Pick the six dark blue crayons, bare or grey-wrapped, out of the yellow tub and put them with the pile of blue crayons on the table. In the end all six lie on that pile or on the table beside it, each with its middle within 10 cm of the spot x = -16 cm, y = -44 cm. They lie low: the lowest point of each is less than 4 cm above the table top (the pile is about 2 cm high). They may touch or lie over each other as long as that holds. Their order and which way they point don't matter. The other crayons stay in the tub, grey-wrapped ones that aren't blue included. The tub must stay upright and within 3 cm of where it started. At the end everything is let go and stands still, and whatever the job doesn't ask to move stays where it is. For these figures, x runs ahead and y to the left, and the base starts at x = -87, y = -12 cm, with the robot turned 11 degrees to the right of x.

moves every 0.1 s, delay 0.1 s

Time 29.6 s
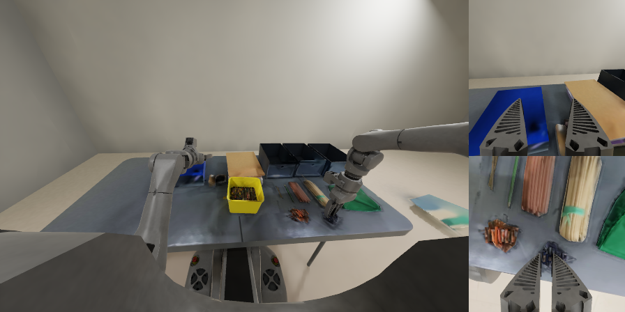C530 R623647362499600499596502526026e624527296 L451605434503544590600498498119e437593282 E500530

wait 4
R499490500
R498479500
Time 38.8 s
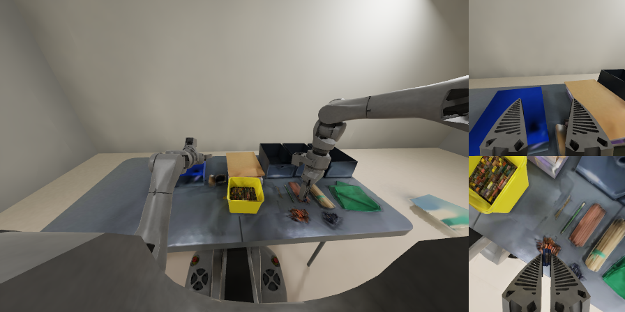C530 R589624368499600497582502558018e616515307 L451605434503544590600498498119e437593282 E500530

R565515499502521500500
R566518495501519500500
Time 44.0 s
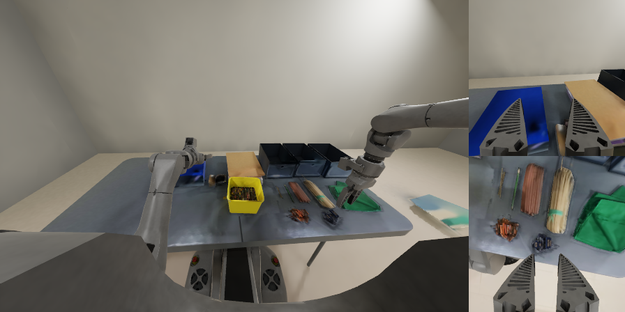C530 R632626361499600499596501527059e626514292 L451605434503544590600498498119e437593282 E500530

done
